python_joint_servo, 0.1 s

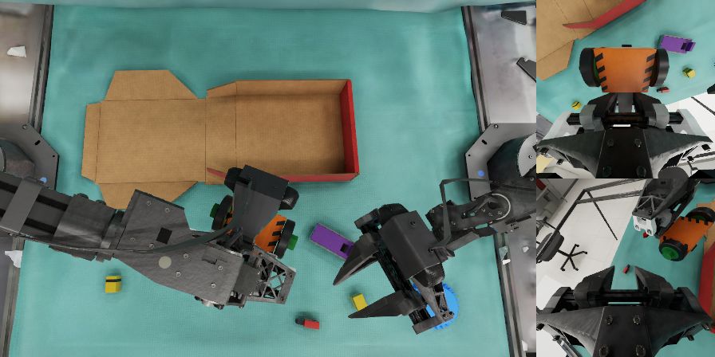R joints 24 -12 51 115 10 -99, -190 -114 166, -46 69 -56, 89 35 -30, 41. L joints -21 21 -2 4 70 -90, -146 39 120, 5 -4 -100, -37 -93 2, 28. Camera -140 10 680, 21 -2 -98, -1 -100 2
right.servo_j([0.415, -0.209, 0.884, 2.008, 0.168, -1.732])
right.gripper.move(0.041)
left.servo_j([-0.363, 0.361, -0.036, 0.066, 1.225, -1.573])
left.gripper.move(0.028)

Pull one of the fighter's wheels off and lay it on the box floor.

right.servo_j([0.312, -0.211, 1.000, 2.718, 0.387, -2.462])
right.gripper.move(0.042)
left.servo_j([-0.334, 0.351, -0.078, 0.050, 1.269, -1.610])
left.gripper.move(0.000)
